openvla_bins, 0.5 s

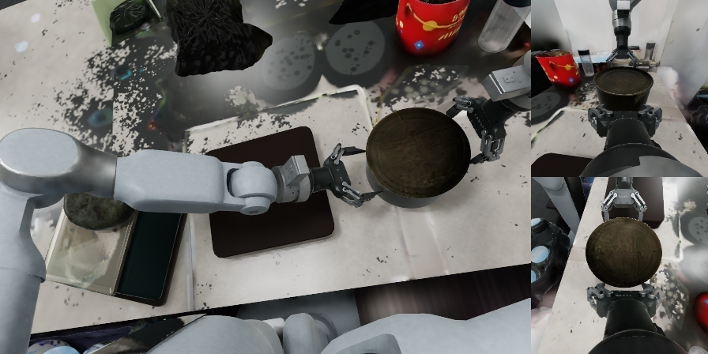R 412 -71 739, -10 39 92, -26 -90 35, 102. L 248 -14 767, 93 -13 34, 25 90 -36, 102. Camera 867, -24 -30 -92

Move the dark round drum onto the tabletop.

134 135 151 127 129 127 255 134 138 149 128 128 129 255
